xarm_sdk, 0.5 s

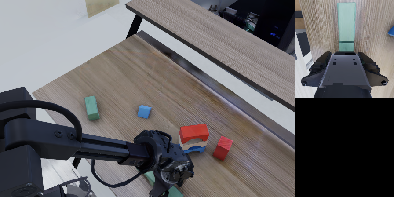R 193 -84 39, -1 0 -100, 100 -5 -1, 55. Camera 38 -180 589, 43 43 -79, 71 -70 0
arm.set_servo_cartesian([192.7, -84.0, 38.7, -179.4, -0.2, 87.2])
arm.set_gripper_position(841)

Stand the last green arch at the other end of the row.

arm.set_servo_cartesian([203.2, -12.1, 71.0, -180.6, 0.0, 82.3])
arm.set_gripper_position(850)
